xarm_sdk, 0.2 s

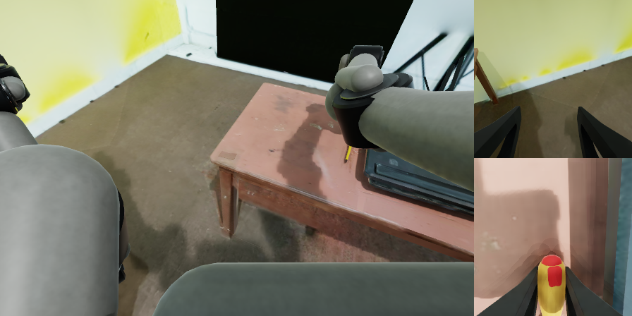R 592 -297 17, 12 -31 -94, -46 -86 22, 22. L 512 580 245, 71 67 -21, 67 -74 -10, 50. Base. Camera 63 61 482, 67 -1 -74, 0 -100 1
right.set_servo_cartesian([592.4, -297.5, 16.6, 166.9, -14.3, -24.9])
right.set_gripper_position(209)
left.set_servo_cartesian([511.5, 579.7, 245.0, -155.3, -76.8, 18.0])
left.set_gripper_position(473)
base.move(0.0, 0.0, 0.0)

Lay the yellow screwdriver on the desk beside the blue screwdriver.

right.set_servo_cartesian([592.6, -297.4, 16.6, 167.0, -14.3, -25.0])
right.set_gripper_position(0)
left.set_servo_cartesian([511.6, 579.7, 245.1, -155.2, -76.9, 18.0])
left.set_gripper_position(469)
